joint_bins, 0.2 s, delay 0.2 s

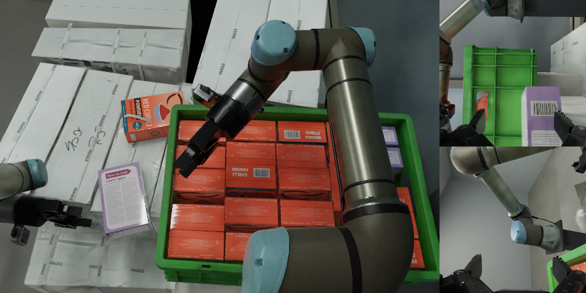R joints 104 -45 42 -12 -49 89, 432 117 352, -86 47 -20, 26 8 -96, 88. L joints 117 -49 109 -59 -157 92, 381 380 67, 8 -100 0, 1 0 -100, 84. Camera 113 -30 1061, 48 10 -87, 21 -98 0

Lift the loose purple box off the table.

129 129 129 132 135 129 255 124 131 130 122 125 128 243
